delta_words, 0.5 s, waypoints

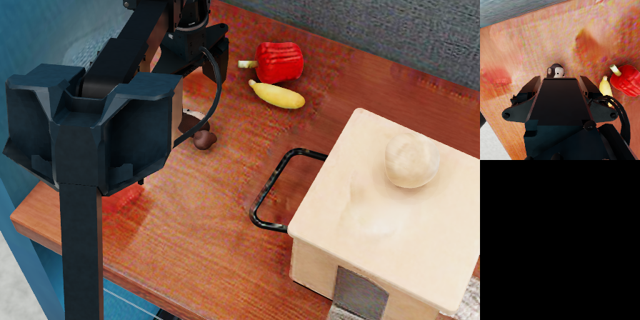R -50 556 507, -1 100 3, 69 -2 72, 56. Camera 627, 0 80 59, 100 0 0

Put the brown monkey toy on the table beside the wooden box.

R right 2 down 28 near 5 cw 4 open 1
